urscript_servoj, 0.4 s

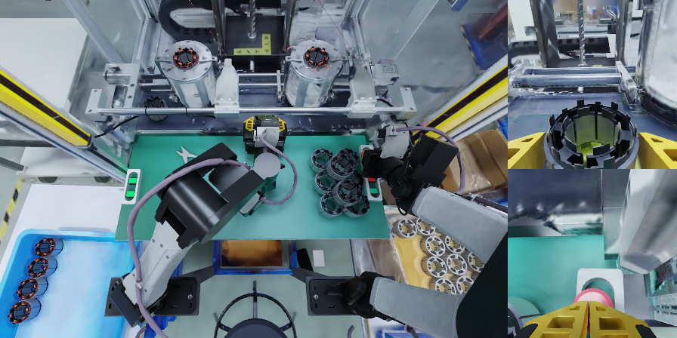R joints -23 89 31 11 -18 -15, 345 -317 14, 71 4 -70, 0 -100 -6, 0. L joints -45 139 54 84 -43 -1, 435 -32 33, 100 -2 0, -2 -100 0, 59. Camera 92 0 591, 34 0 -94, 0 -100 0
servoj([-0.3994, 1.5578, 0.5337, 0.1896, -0.3118, -0.2533]) # right
rq_move(255) # right
servoj([-0.7768, 2.4317, 0.9411, 1.4738, -0.7554, -0.0105]) # left
rq_move(94) # left

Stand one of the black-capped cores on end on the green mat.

servoj([-0.4026, 1.5667, 0.5285, 0.1789, -0.3006, -0.2558]) # right
servoj([-0.8458, 2.3187, 0.7931, 1.4577, -0.8044, -0.0452]) # left
rq_move(205) # left
